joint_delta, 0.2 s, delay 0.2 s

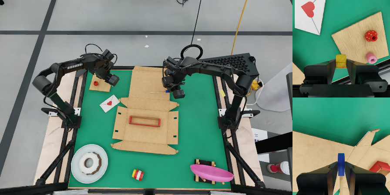R joints -33 108 81 -54 -16 -47, 166 -120 97, -15 27 -95, -96 -27 7, 11. L joints 52 96 62 -48 0 -7, 249 264 73, 11 -9 -99, 53 85 -1, 22. Camera -284 9 1012, 40 1 -91, 1 -100 -1

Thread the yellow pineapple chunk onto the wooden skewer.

R487553581470479431489 L460451465540497476496
